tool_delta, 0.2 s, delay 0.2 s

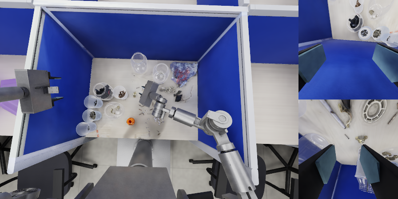R -47 858 163, -39 86 33, -39 17 -90, 41. L -420 561 118, 3 96 29, -1 29 -96, 82. Camera 982, 0 99 12, 100 0 0

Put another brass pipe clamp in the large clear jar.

R537491544504504502501 L500500500
